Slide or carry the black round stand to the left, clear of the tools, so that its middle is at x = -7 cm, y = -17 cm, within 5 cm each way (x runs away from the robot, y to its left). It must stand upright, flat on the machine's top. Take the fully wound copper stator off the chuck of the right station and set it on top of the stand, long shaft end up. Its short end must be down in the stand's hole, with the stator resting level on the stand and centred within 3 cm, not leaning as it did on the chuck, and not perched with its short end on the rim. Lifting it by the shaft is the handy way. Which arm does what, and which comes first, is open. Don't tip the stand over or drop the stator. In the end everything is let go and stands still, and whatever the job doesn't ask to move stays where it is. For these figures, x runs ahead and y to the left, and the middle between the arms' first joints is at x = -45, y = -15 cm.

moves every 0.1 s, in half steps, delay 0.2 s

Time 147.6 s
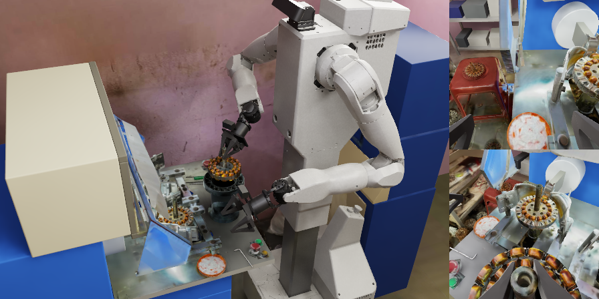C535 R495773629446546429420500560017e519755776 L500795561413537468465500594089e647782623

hold
hold
R500524504
R502544507
R503554510
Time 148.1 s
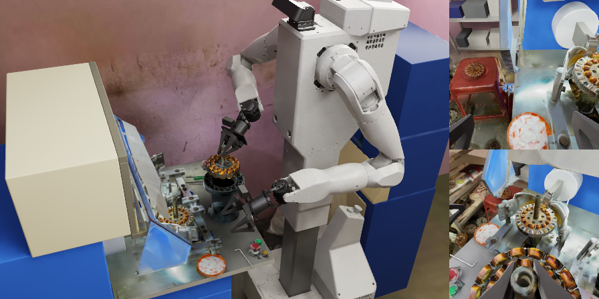C535 R494772629445544429420499560017e519755776 L500795561413537468465500594089e647782623

R505550510e533514510
R504534506e534516506
R501514503
R504514500
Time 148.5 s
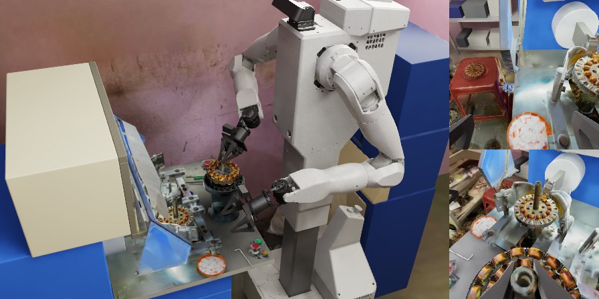C535 R494782631446544429420499560017e522756778 L500795561413537468465500594089e647782623

R504512500
R504514500
R507518498e523514500
R505516498e526516499
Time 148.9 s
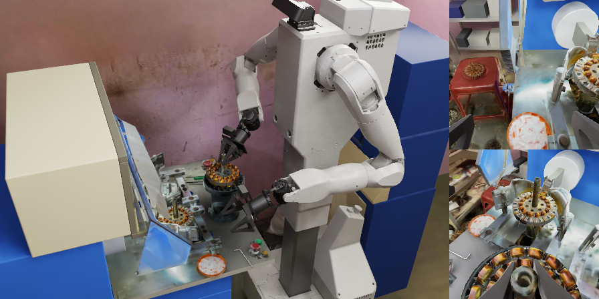C535 R494784631445544429420498561017e524757778 L500795561413537468465500594089e647782623

R506520500
R510522502
R508520501
R508520501
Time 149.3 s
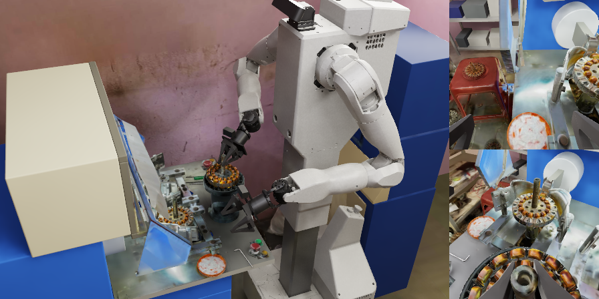C535 R494784631444542428421499561017e527758778 L500795561413537468465500594089e647782623

R509520504
R509518504
R509518504
R509518504
R507518503
R507516503
R507514503
R505514504
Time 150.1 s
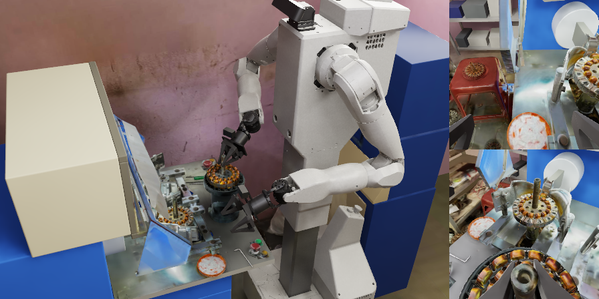C535 R494785631444542428421499561017e527759778 L500795561413537468465500594089e647782623

R505512504
R504510501
R501510503
R501508503
R501506503
R501506503
R501506503
R501504503
R499504502
R502504501
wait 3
R500502500501500498540
R500502500501500498540
R500498500498500499540
R496494499497502501537
R518474526498502499523
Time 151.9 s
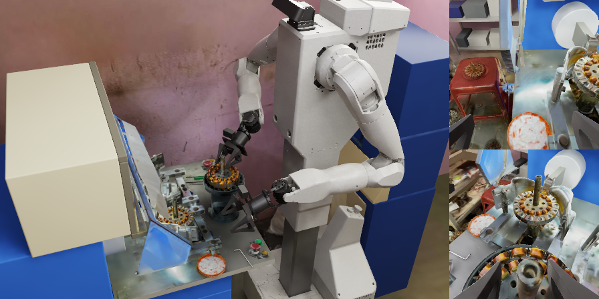C535 R495786631445543429420499561057e528758779 L500795561413537468465500594089e647782623

R541452556498500499511
R553442575e538440576
R549448580e540434575
R536470552e529458547
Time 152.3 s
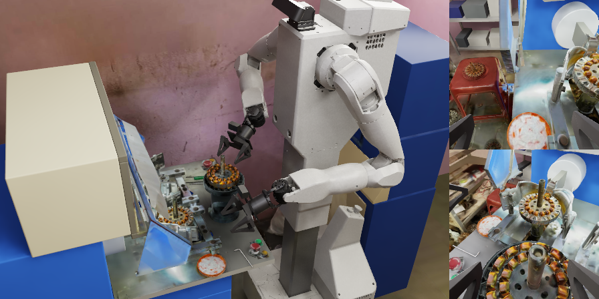C535 R502777638446542427420501560079e530753784 L500795561413537468465500594089e647782623

R525490524
R500500506
R494496500
R496496499
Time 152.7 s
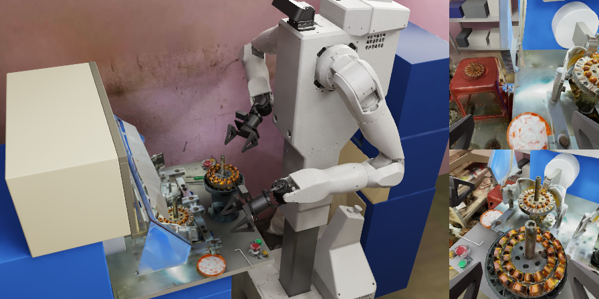C535 R507774644446543428420501560079e534746792 L500795561413537468465500594089e647782623

R496496499
R496496499
R496498499
hold
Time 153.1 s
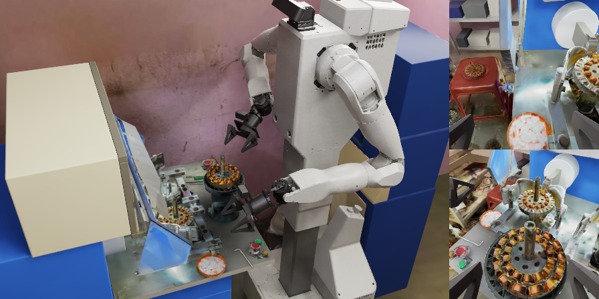C535 R507774644446543428420501560079e534747792 L500795561413537468465500594089e647782623

hold
hold
hold
hold
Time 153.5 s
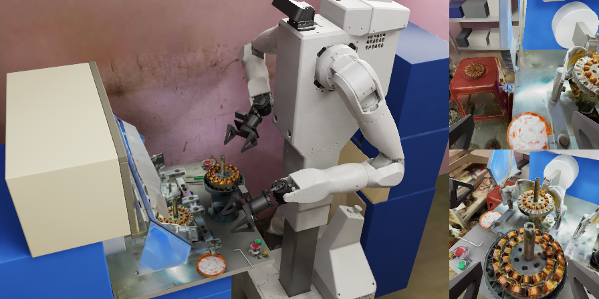C535 R506774644446543428420501560079e534747792 L500795561413537468465500594089e647782623

hold
hold
hold
hold
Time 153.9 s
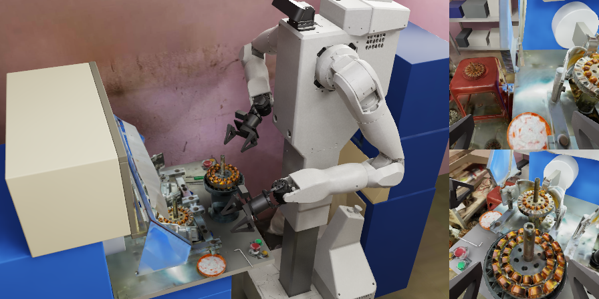C535 R506774644446543428420501560079e534747792 L500795561413537468465500594089e647782623

done
